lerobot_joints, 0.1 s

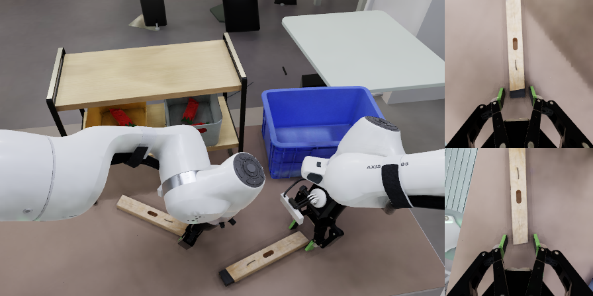R joints 53 -25 -46 -160 6 139 -102, 332 -273 21, -14 39 -91, 95 32 0, 62. L joints -13 25 -45 -112 45 111 -136, 396 -4 18, 24 35 -91, 82 -57 0, 62. Camera -69 -11 806, 68 -11 -73, -16 -99 0
{"right_j1.pos": 53.3, "right_j2.pos": -25.4, "right_j3.pos": -45.7, "right_j4.pos": -159.8, "right_j5.pos": 6.2, "right_j6.pos": 138.6, "right_j7.pos": -102.5, "right_grip.pos": 71, "left_j1.pos": -12.8, "left_j2.pos": 25.5, "left_j3.pos": -45.4, "left_j4.pos": -111.7, "left_j5.pos": 44.6, "left_j6.pos": 111.4, "left_j7.pos": -135.9, "left_grip.pos": 70}

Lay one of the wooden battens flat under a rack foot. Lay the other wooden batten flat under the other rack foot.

{"right_j1.pos": 53.7, "right_j2.pos": -25.1, "right_j3.pos": -46.4, "right_j4.pos": -160.0, "right_j5.pos": 6.9, "right_j6.pos": 139.4, "right_j7.pos": -102.8, "right_grip.pos": 25, "left_j1.pos": -13.0, "left_j2.pos": 25.8, "left_j3.pos": -45.1, "left_j4.pos": -111.7, "left_j5.pos": 44.9, "left_j6.pos": 111.6, "left_j7.pos": -136.2, "left_grip.pos": 25}
